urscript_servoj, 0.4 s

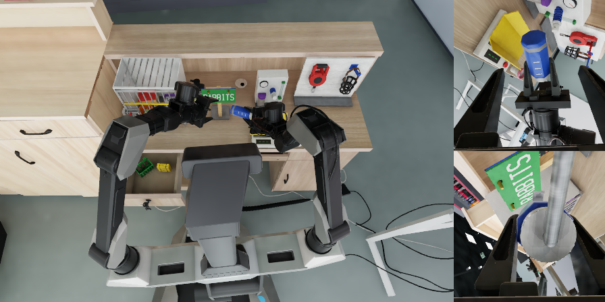R joints 21 121 -48 -55 9 106, 460 -134 198, 78 47 -41, -53 15 -83, 38. L joints -35 126 -94 4 -7 -84, 447 -8 259, 52 -58 -63, 50 -40 77, 66. Camera -109 -16 997, 46 -3 -89, -10 -100 -2
servoj([0.3644, 2.1178, -0.8368, -0.9665, 0.1570, 1.8472]) # right
rq_move(162) # right
servoj([-0.6122, 2.1924, -1.6482, 0.0677, -0.1294, -1.4590]) # left
rq_move(94) # left

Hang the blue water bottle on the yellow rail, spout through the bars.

servoj([0.4461, 2.1547, -0.8155, -1.0954, 0.0760, 1.9829]) # right
rq_move(255) # right
servoj([-0.6131, 2.1924, -1.6492, 0.0685, -0.1303, -1.4595]) # left
rq_move(95) # left
